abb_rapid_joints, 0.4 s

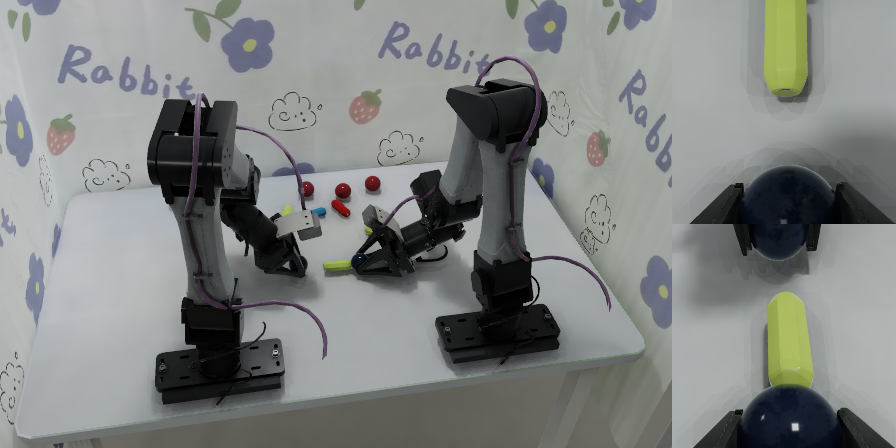R joints 11 105 22 17 -61 -60, 207 -42 16, 3 89 -45, 100 -6 -6, 35. L joints -13 91 35 -27 36 75, 211 81 27, -3 -59 -81, -100 1 4, 35. Camera -660 162 864, 75 -13 -65, -17 -99 0
T_ROB_R: MoveAbsJ [10.9,104.9,21.5,16.8,-60.5,-59.5], vmax, fine, tool0;
T_ROB_R: g_MoveTo 34.5;
T_ROB_L: MoveAbsJ [-13.0,91.0,35.5,-27.5,35.6,74.6], vmax, fine, tool0;
T_ROB_L: g_MoveTo 34.9;

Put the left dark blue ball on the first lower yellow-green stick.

T_ROB_R: g_MoveTo 23.5;
T_ROB_L: MoveAbsJ [-16.1,91.8,33.6,-20.6,36.2,70.1], vmax, fine, tool0;
T_ROB_L: g_MoveTo 24.5;
